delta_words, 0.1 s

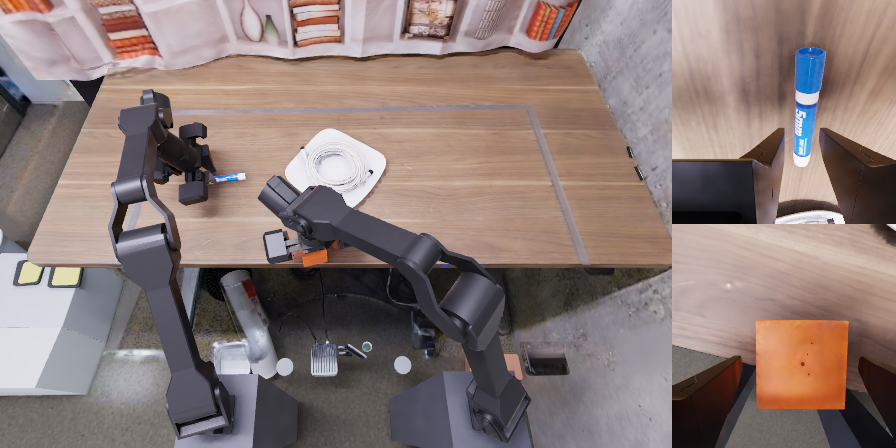R -51 723 340, -6 97 25, 97 0 24, 78. L -298 728 531, 28 93 23, -12 -20 97, 23. Camera 775, 0 88 48, 100 0 0

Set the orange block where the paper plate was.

R left 1 down 4 away 1 tipaway 0 close 1 L tipaway 0 close 1
